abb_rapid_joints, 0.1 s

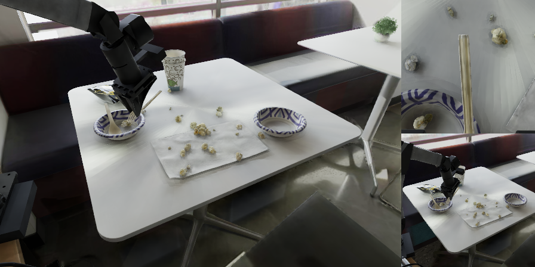R joints 28 104 77 -43 -4 -6, 326 181 83, 27 22 -94, 56 -82 -3, 18. Camera 318 -465 443, 24 78 -58, 95 -31 -2
MoveAbsJ [27.8,104.0,77.0,-42.6,-4.0,-5.5], vmax, fine, tool0;
g_MoveTo 18.4;

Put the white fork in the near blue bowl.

MoveAbsJ [30.4,98.5,70.8,-40.4,-7.8,-16.5], vmax, fine, tool0;
g_MoveTo 12.3;
